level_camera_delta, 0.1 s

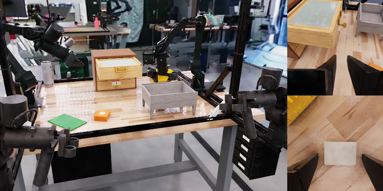R 121 491 1461, 11 97 23, 90 0 -44, 66. L -290 287 1151, 74 57 35, 43 0 -90, 17. Camera 503, 0 36 93, 100 0 0

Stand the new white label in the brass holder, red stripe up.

R501503500501500499477 L500500500500500500501
